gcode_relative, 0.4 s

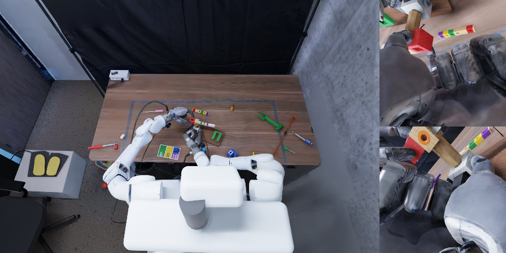R 527 24 38, 91 -41 0, -41 -91 -2, 38, tips -54 -141 240, -51 -190 240, -25 -147 137, -3 -149 133, 15 -155 126. L 542 52 113, -10 -49 -87, 98 -19 0, 25, tips -71 150 226, -72 185 227, -35 153 129, -16 156 127, 5 164 120. Camera -160 41 1321, 48 2 -88, -1 -100 -2

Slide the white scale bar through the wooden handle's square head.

T1 G91 G1 X-5.1 Y0.4 Z0.4 A0.0 B0.0 C1.5 S0.0
T2 G91 G1 X-6.7 Y3.0 Z0.2 A-0.3 B0.0 C1.5 S0.0
